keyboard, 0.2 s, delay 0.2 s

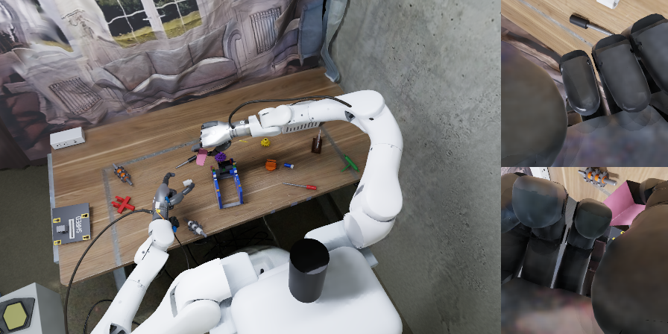R -176 994 727, -42 88 22, 89 44 -8, 31, tips -50 -145 232, -48 -187 232, -8 -128 156, 13 -124 144, 20 -139 139. L -254 1085 636, 62 53 58, -77 26 58, 93, tips -70 123 226, -70 230 222, -16 144 139, 0 148 130, 17 150 127. Camera 1238, 0 83 55, 100 0 0

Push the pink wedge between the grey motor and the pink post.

R> d4 f5 w7 i8 q1 l2 x31 L> d2 r3 w10 k6 e2 l4 z2
